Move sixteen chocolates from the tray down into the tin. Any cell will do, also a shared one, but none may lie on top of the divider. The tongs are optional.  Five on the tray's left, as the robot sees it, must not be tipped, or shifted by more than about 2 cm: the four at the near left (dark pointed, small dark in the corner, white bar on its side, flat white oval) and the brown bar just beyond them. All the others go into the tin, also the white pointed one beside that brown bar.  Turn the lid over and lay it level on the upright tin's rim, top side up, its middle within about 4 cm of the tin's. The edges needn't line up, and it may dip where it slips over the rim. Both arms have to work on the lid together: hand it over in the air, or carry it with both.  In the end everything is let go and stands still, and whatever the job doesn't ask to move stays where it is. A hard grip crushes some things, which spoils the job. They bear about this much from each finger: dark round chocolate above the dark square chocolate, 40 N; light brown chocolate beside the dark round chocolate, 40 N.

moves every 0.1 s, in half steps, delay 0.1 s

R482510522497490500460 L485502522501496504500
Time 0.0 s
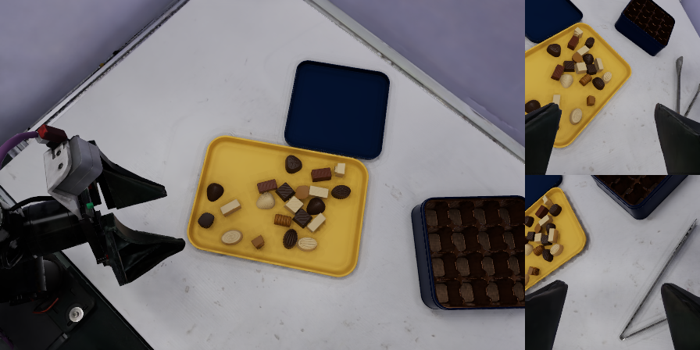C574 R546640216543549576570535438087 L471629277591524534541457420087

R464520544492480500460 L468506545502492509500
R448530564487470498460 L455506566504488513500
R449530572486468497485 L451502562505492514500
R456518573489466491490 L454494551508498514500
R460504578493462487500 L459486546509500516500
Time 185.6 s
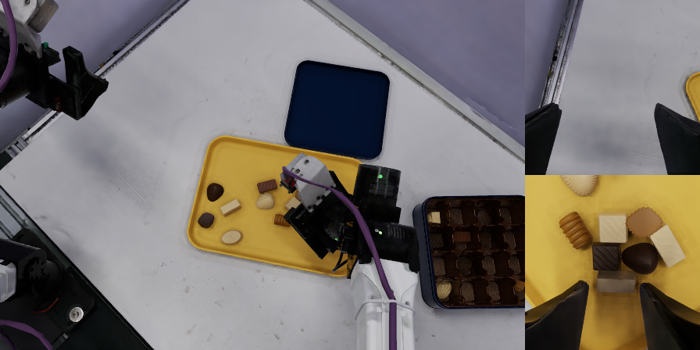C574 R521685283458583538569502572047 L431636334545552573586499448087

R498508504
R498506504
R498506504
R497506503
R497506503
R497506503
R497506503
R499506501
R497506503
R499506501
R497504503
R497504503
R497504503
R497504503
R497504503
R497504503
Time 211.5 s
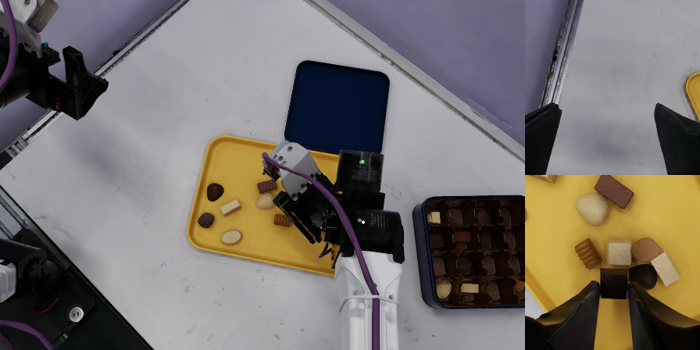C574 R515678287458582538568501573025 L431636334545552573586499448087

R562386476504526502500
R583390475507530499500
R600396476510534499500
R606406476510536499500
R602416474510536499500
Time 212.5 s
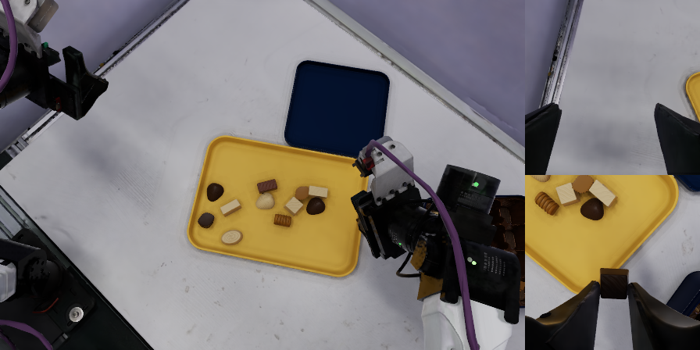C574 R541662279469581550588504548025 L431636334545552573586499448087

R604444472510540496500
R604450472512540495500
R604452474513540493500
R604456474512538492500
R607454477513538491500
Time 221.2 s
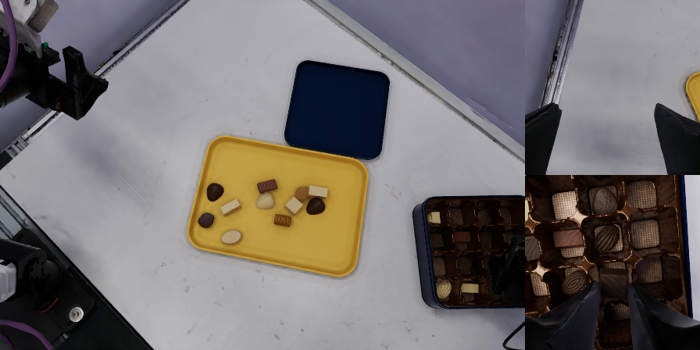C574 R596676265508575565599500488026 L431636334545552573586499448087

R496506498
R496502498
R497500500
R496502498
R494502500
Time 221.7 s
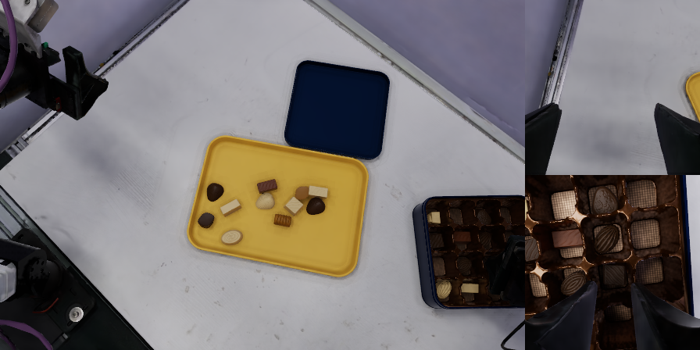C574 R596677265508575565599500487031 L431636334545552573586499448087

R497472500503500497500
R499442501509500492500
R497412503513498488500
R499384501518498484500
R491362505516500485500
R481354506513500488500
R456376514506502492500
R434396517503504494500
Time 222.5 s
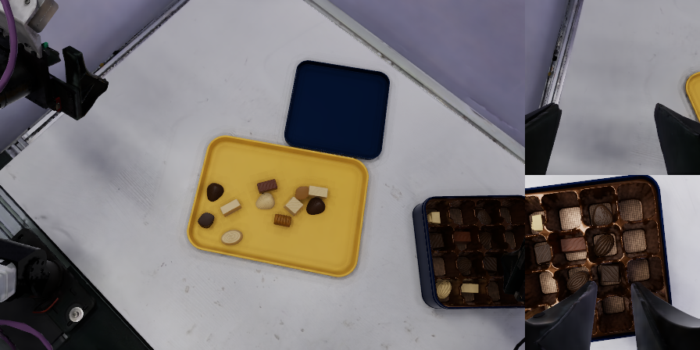C574 R597664266513571569599496486031 L431636334545552573586499448087

R409424522499508499505
R397438524500510500505
R400454519499516501500
R406468513496522501500
R413470515496526501500
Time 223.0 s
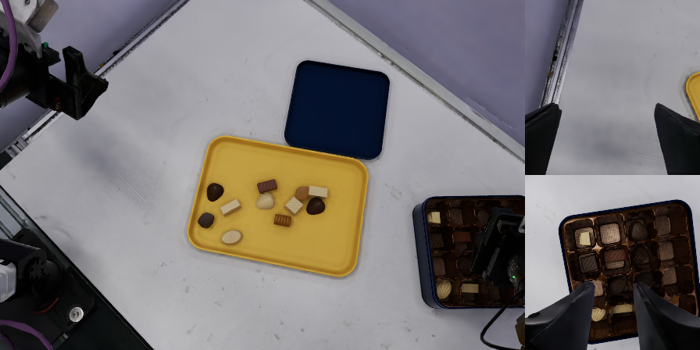C574 R581657272514572568599495484036 L431636334545552573586499448087

R416468518497528500500
R416468515499530501500
R416470512499530501500
R418474508497532503500
R418480508494532503500
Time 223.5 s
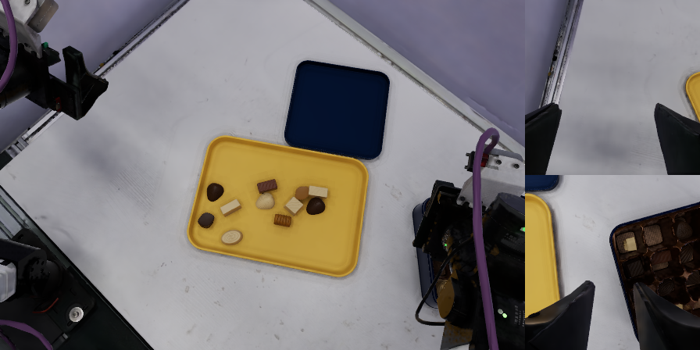C574 R563657279521575563596496472036 L431636334545552573586499448087

R420484508494534503500
R422488512496534501500
R427498518497534503500
R429514517494534503500
R430526516491534502500
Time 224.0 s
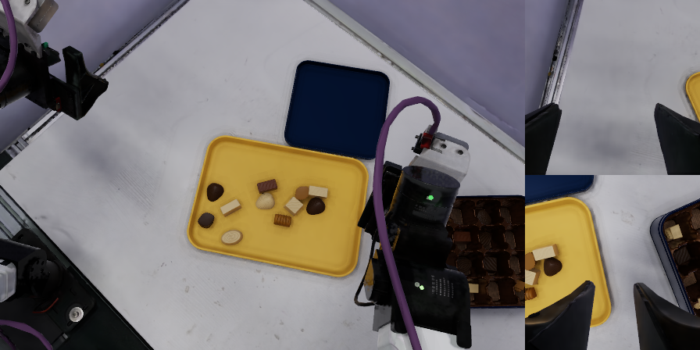C574 R546657283528577558591498459036 L431636334545552573586499448087

R429528514491534502500
R429522514491534502500
R429520514494532503500
R430518513494532503500
R432522509493530501500
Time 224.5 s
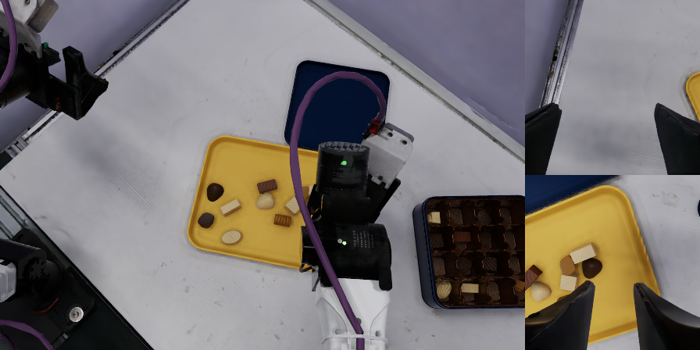C574 R530664289533580550584500445036 L431636334545552573586499448087

R433522507494526500500
R439524505493524498500
R462516494492518497500
R475514493493516495500
R485516489495514494500
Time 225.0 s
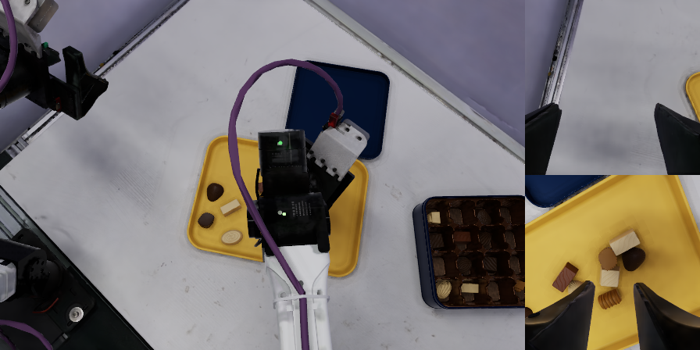C574 R516670293535582545577501437036 L431636334545552573586499448087

R490510490496510493500
R490512493497506494500
R489514494497504494500
R495510494499504493500
R497516494498504491500
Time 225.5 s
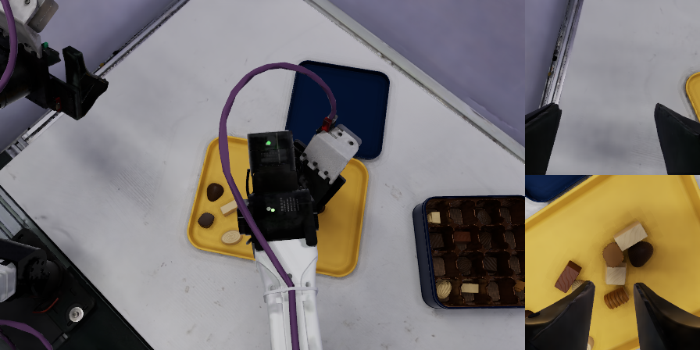C574 R514673293536583542575501434036 L431636334545552573586499448087

R497522494498502491500
R499522493496502493500
R499524493496502493500
R500520494496502493500
R500520494498502491500
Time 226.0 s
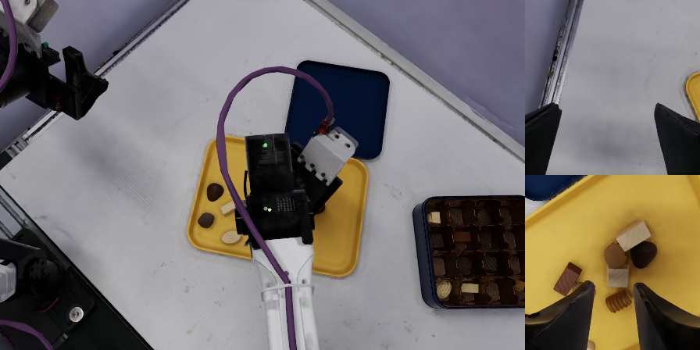C574 R513676293536583542574501433036 L431636334545552573586499448087

R500520492498500491500
R500516492498500491500
R500508492499500493500
R500496497499500493500
R500496494499500493500
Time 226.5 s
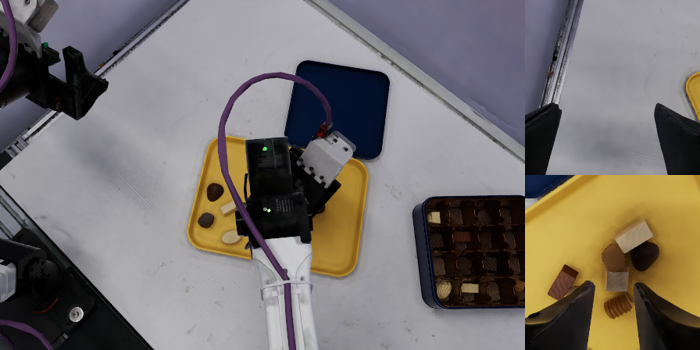C574 R513679293537583541574501433036 L431636334545552573586499448087

R500494494499500493500
R500494494499500493500
R500494494499500493500
R500494494499500493500
R500494494499500493500
R500494494499500493500
R500494494
R503496494
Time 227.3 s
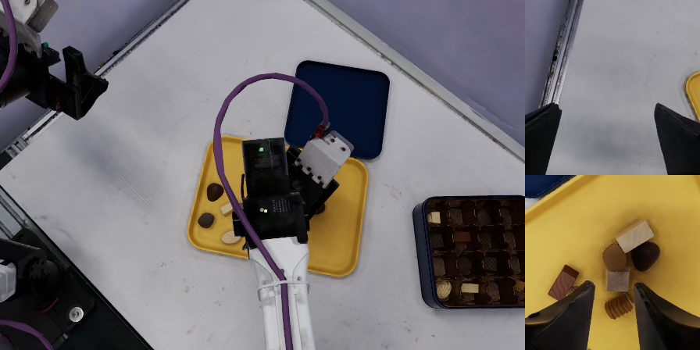C574 R513679293538582542574500433036 L431636334545552573586499448087

R504496496
R506496495
R504496496
R504496496
R504496496
R504496496
R504496496
R504498496
R503498494
R503498494
R503498494
R502498496
R502498496
R503502494
R502508493
R502514493
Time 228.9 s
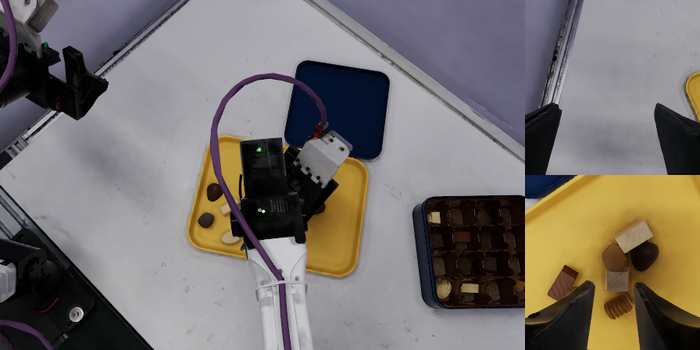C574 R513680292539582541574498433036 L431636334545552573586499448087

R500514497
R501508504
R500506508
R500506508
R501506510
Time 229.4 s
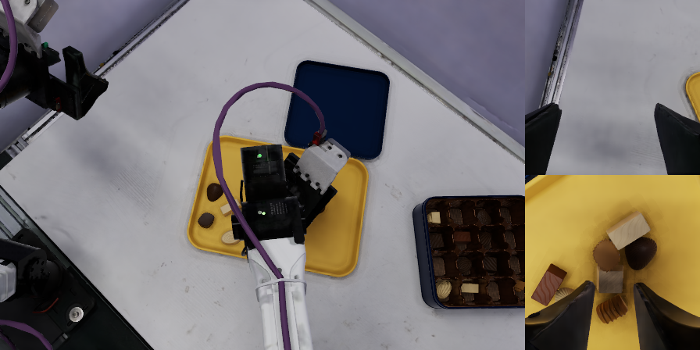C574 R513684290540583539574496433036 L431636334545552573586499448087

R501506510
R500504511
R500506508
R500508508
R500508506
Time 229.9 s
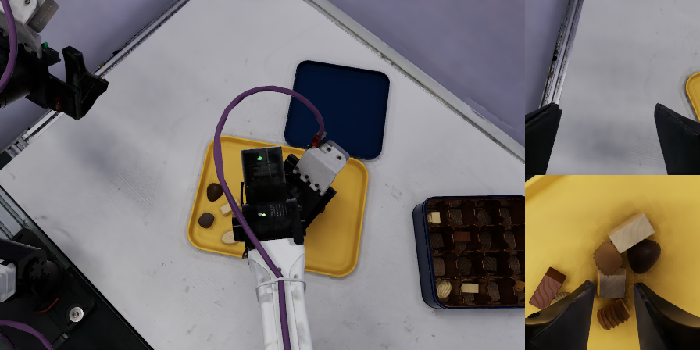C574 R513686291540583540574497433036 L431636334545552573586499448087

R501504507
R501502507
R500502506
R500502506
R501502504
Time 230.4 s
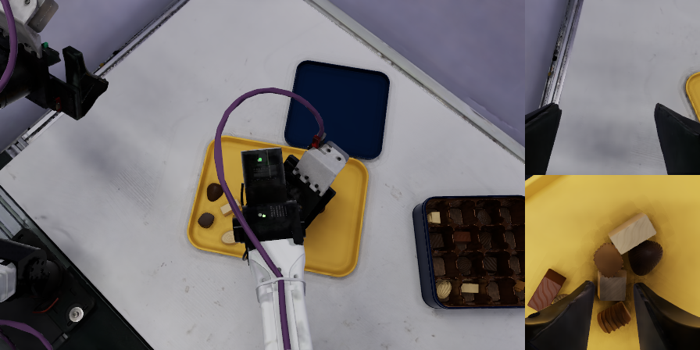C574 R513687291540583540574497433036 L431636334545552573586499448087

R501500504
R501502504
R501500504
R501500504
R501500504
R501500504
R501500504
R501500504
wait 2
R501502501500500500483
R500502500500500500483
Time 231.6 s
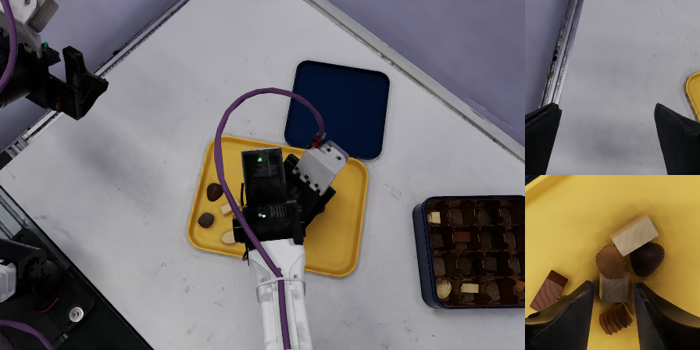C574 R513687292539582541574498433034 L431636334545552573586499448087

R500502500499500501488
R500502500499500501495
R500500500499500501495
R500502500499500501495
R500472500499500501505
R500442500
R500414500500498500500
R499394501500496500500
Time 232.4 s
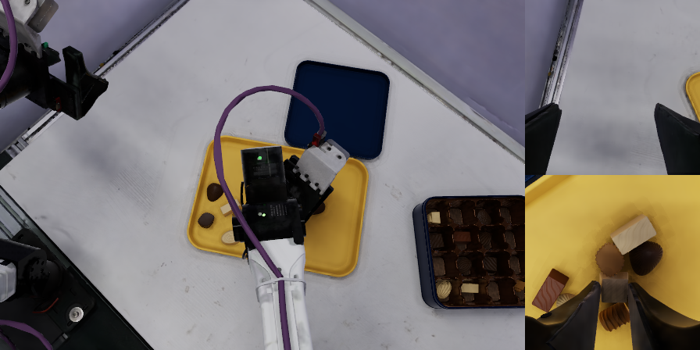C574 R513684292539582541574498433025 L431636334545552573586499448087

R512394492499490499500
R523394487499488499500
R546410479497482497500
R564408481501480499500
R584406488508478500500
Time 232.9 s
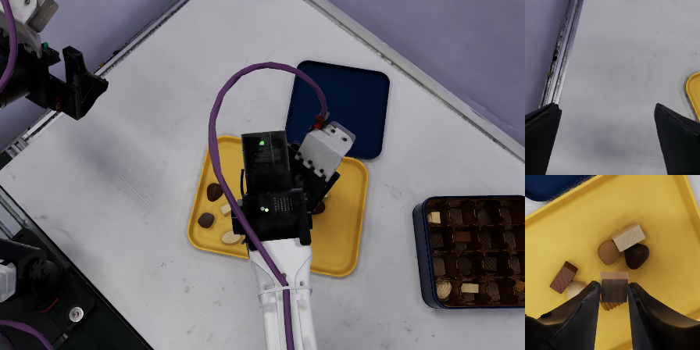C574 R515672293539582543578496437025 L431636334545552573586499448087

R590414488511476500500
R587428494513472499500
R578438502514468501500
R575442507514466501500
R573440509517466501500
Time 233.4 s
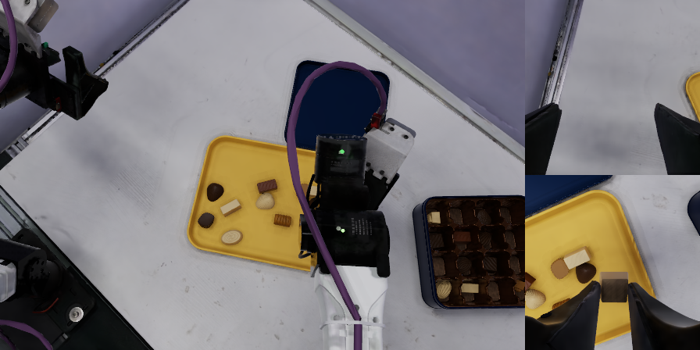C574 R535663289536580547583495445025 L431636334545552573586499448087

R576438509518464499500
R575436507520464501500
R576438509521462499500
R576442509521462499500
R575452507521462499500
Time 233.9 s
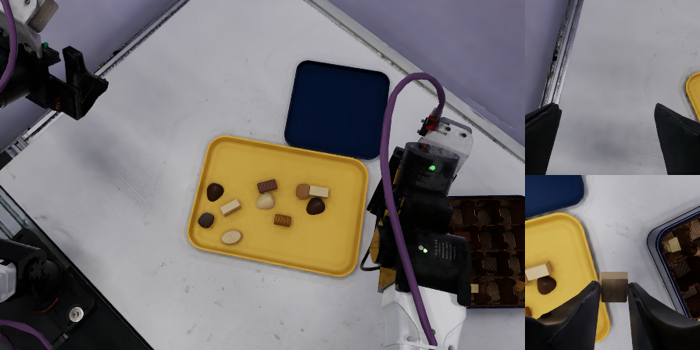C574 R553661288529579554590496457025 L431636334545552573586499448087

R573456509521464499500
R573462509521464499500
R572470510520464501500
R573480511520464501500
R576488517520466501500
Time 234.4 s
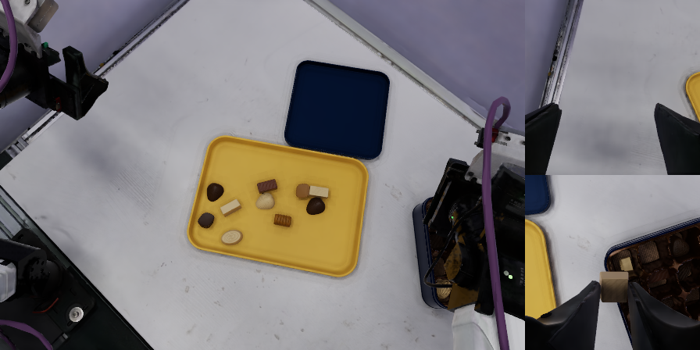C574 R571659285522575562595497470025 L431636334545552573586499448087

R567508522518468502500
R554526523517470501500
R527520521514474501500
R512520525514478501500
R502522523513480502500
